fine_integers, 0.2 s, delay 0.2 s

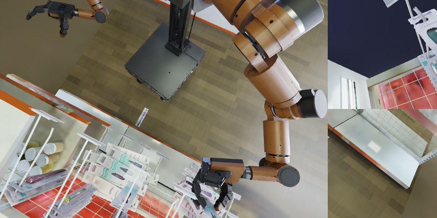R 482 -552 721, 70 13 -71, -14 99 5, 150, tips -94 -46 167, -185 -207 114, -161 -231 111, -37 -90 44, -19 -109 35. L 684 722 1005, 84 37 40, 23 -90 37, 45, tips -92 75 148, -110 132 148, -75 137 149, -37 91 42, -19 109 35. Base. Head 24 29. Camera 590 439 1605, -14 -11 -98, -61 79 0
48243,-55177,72063,-1392,23540,1275,15000,-9414,-4592,16700,-18465,-20724,11437,-16104,-23141,11081,-3711,-9046,4358,-1880,-10893,3500,68396,72226,100502,-15781,-6977,-26212,4516,-9218,7451,14826,-11011,13199,14812,-7495,13735,14929,-3703,9058,4200,-1853,10910,3465,0,0,0,4208,4986

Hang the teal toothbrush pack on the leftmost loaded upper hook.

48246,-55169,72063,-1376,23548,1291,15000,-9397,-4559,16713,-18427,-20696,11485,-16081,-23123,11110,-3722,-9054,4340,-1912,-10911,3435,69297,72387,100492,-15592,-6881,-26339,4405,-9211,7447,14829,-11022,13212,14812,-7536,13794,14945,-3698,9053,4205,-1838,10920,3536,-6,15,6,4214,4982
